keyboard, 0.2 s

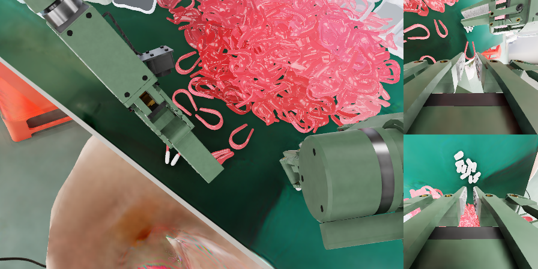R 117 733 231, -17 94 30, -87 0 -49, 14. L 1 689 210, 60 64 -48, 35 -75 -57, 20. Camera 762, 0 94 33, 100 0 0

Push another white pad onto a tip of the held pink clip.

R> f6 x1 L> x6
